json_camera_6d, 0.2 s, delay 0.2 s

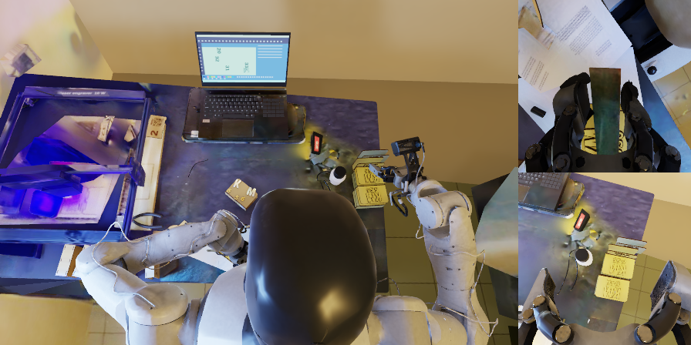R 390 -36 998, -22 -52 83, 97 -22 11, 120. L -20 313 1119, 40 60 69, -58 75 -32, 35. Camera 1195, 1 -38 -93
{"right": {"position": [0.390, -0.036, 0.998], "rotation": [-0.124, -0.824, -0.553, 0.968, -0.222, 0.115], "gripper": 0.120}, "left": {"position": [-0.020, 0.313, 1.119], "rotation": [0.715, 0.271, -0.644, -0.576, 0.751, -0.323], "gripper": 0.035}}

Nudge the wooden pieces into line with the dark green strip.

{"right": {"position": [0.390, -0.036, 0.998], "rotation": [-0.124, -0.824, -0.553, 0.968, -0.222, 0.115], "gripper": 0.120}, "left": {"position": [-0.039, 0.230, 1.101], "rotation": [0.789, 0.344, -0.510, -0.547, 0.771, -0.326], "gripper": 0.000}}
